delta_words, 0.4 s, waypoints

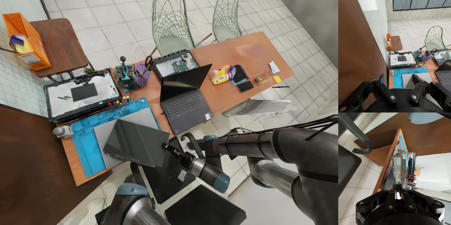R 117 628 3, -71 50 49, -42 -86 28, 14. L -284 254 -19, -23 83 51, 93 3 37, 88. Camera 716, 21 93 28, 98 -22 0

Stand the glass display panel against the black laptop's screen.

R left 9 up 127 away 32 ccw 6 tipright 2 close 14
